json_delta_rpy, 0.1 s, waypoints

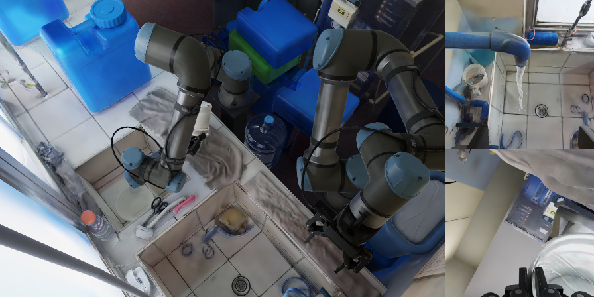R 277 -203 120, -99 10 -2, -8 -87 -49, 10. L 379 379 436, 49 2 -87, 1 -100 -2, 87. Camera 650 324 1284, -30 -33 -89, -74 67 0

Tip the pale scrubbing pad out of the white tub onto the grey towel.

{"right": {"position": {"x": -3.9, "y": -11.9, "z": 32.8}, "rotation": {"roll": 18.4, "pitch": -12.3, "yaw": -10.5}, "grip": 0.00}}
